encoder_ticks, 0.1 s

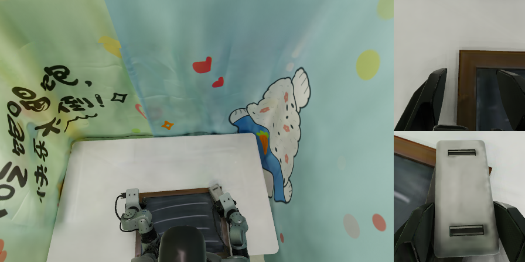R joints -4 -10 -2 -37 -16 60 42, 254 -148 25, 67 30 -67, 41 -91 0, 53. L joints -28 0 17 -28 92 82 -91, 263 223 49, 61 3 -79, 4 -100 0, 48. Camera 69 -15 1066, 47 -3 -88, -3 -100 2
2002,1938,2028,1632,1871,2732,2524,53,1734,2043,2247,1727,3091,2977,1015,48

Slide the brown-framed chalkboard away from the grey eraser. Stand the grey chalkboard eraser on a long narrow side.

1977,1917,2024,1570,1872,2822,2550,12,1773,2113,2173,1694,3018,2986,1000,50
